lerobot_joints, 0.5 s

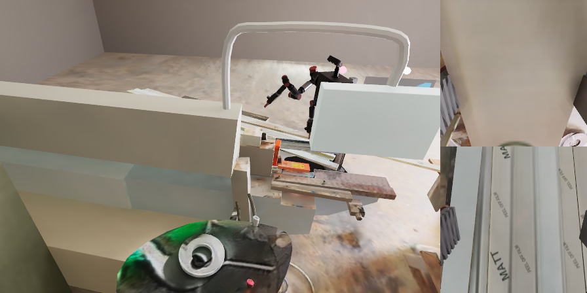R joints 159 -119 -94 -62 -42 114 47, 526 -186 340, 41 -38 -83, -69 -72 -1, 70. L joints -130 -69 142 -127 -64 131 -48, 298 316 264, -12 8 -99, -60 -80 1, 58. Camera 1347 2086 1412, -13 -83 -55, -99 16 0
{"right_j1.pos": 158.7, "right_j2.pos": -118.6, "right_j3.pos": -94.5, "right_j4.pos": -62.5, "right_j5.pos": -42.1, "right_j6.pos": 113.5, "right_j7.pos": 47.1, "right_grip.pos": 100, "left_j1.pos": -130.5, "left_j2.pos": -69.5, "left_j3.pos": 142.1, "left_j4.pos": -127.4, "left_j5.pos": -63.8, "left_j6.pos": 131.1, "left_j7.pos": -47.6, "left_grip.pos": 83}

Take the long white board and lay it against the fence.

{"right_j1.pos": 158.7, "right_j2.pos": -118.6, "right_j3.pos": -94.5, "right_j4.pos": -62.5, "right_j5.pos": -42.1, "right_j6.pos": 113.5, "right_j7.pos": 47.1, "right_grip.pos": 100, "left_j1.pos": -129.3, "left_j2.pos": -62.8, "left_j3.pos": 140.2, "left_j4.pos": -130.3, "left_j5.pos": -65.5, "left_j6.pos": 128.8, "left_j7.pos": -46.0, "left_grip.pos": 25}
